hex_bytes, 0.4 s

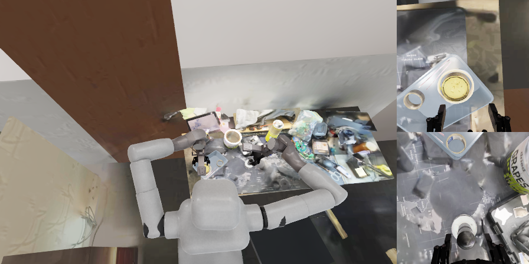R 305 1249 491, -34 94 5, 13 -1 99, 51. L -13 1230 457, 0 99 -14, -100 -1 -5, 68. Camera 1344, -2 87 48, 100 2 0

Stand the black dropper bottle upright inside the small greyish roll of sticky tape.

8017FC82F8008008004A481390A7D1809806801099
